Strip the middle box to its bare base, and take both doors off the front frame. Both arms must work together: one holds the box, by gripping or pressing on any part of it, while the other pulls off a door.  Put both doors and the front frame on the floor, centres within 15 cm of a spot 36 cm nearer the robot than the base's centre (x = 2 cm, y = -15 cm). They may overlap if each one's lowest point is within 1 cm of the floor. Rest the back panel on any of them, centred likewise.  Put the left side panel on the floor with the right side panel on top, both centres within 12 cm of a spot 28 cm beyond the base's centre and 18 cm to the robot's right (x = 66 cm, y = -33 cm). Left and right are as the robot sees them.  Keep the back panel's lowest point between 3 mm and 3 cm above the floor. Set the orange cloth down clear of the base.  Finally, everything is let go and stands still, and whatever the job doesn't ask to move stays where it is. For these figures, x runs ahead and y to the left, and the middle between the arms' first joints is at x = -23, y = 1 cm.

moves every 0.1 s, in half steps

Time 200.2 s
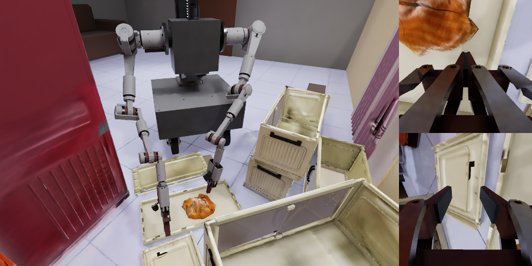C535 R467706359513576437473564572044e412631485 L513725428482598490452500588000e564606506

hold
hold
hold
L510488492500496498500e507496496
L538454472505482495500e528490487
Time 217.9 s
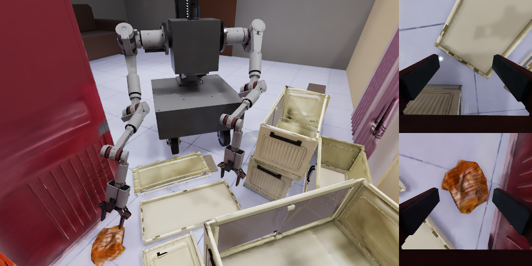C535 R408699364473591469406482530077e425620476 L538691415494600492422500562077e580599499

R502492500502500499500
R501494502
R500492500500500498500
R502494500
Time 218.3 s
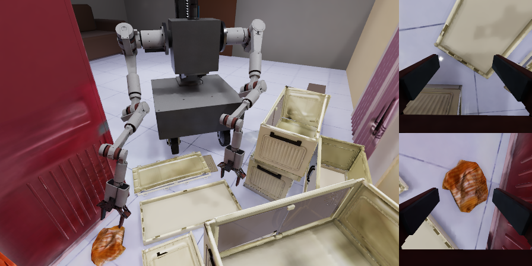C535 R408698364474592470406483529077e426619475 L538691415494600492422500562077e580599499

R502494500500500498500
R500494500
R500494500502500499500
R501496502
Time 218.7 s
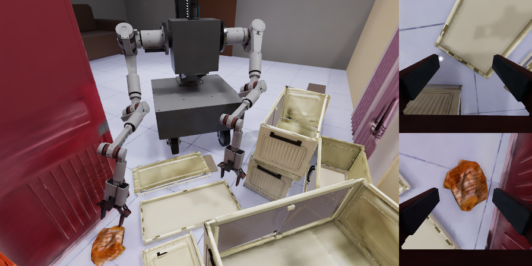C535 R409696364475592471406483529077e426619475 L538691415494600492422500562077e580599499

R500494500
R500496500
R502496500500502498500
R502496500
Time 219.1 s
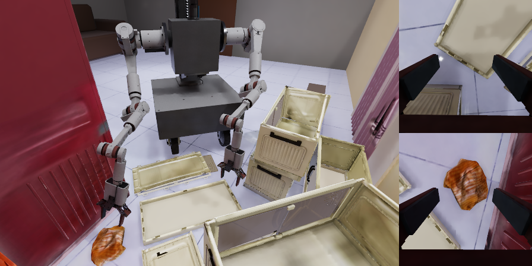C535 R409696364475593472406484529077e426618475 L538691415494600492422500562077e580599499

R500496500
R500494500502500499500
R501496502
R500496498
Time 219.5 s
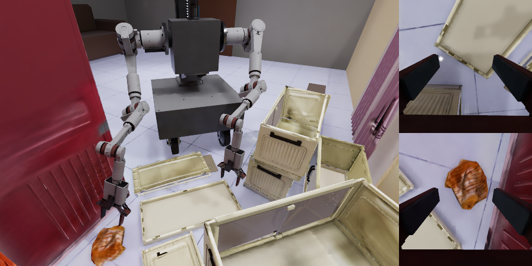C535 R409694364476593473406484530077e426618474 L538691415494600492422500562077e580599499

hold
hold
hold
hold
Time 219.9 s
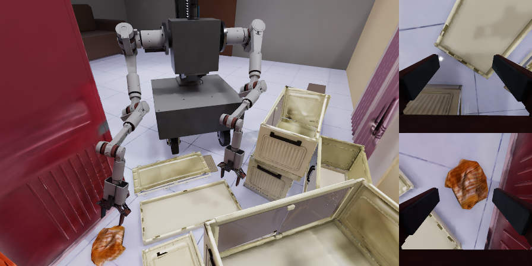C535 R409694364476593473406484530077e426618474 L538691415494600492422500562077e580599499

hold
hold
hold
hold
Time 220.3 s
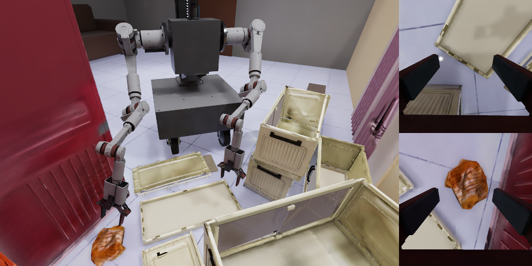C535 R409695364476593473406484530077e426618474 L538691415494600492422500562077e580599499

hold
hold
hold
hold
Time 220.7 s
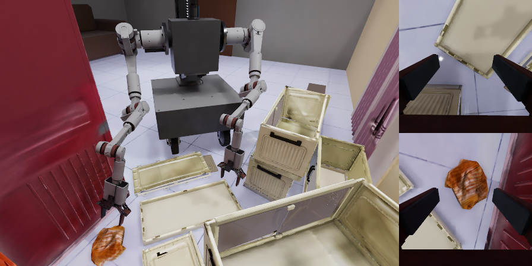C535 R409695364476593473406484530077e426618474 L538691415494600492422500562077e580599499

done
